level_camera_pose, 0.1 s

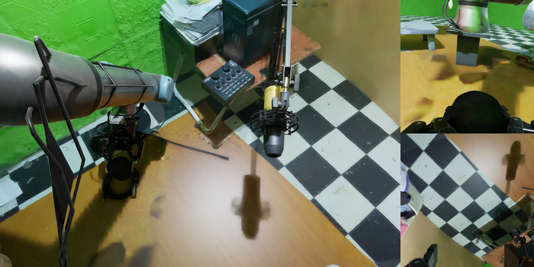R 421 279 180, 7 89 46, -99 0 16, 88. L -276 740 286, -7 45 -89, -99 -10 3, 64. Camera 842, -2 87 49, 100 3 0
R605570295507589546401500516088 L431685322493545411401490503064

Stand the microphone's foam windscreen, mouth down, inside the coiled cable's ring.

L425688318488541410401500513024
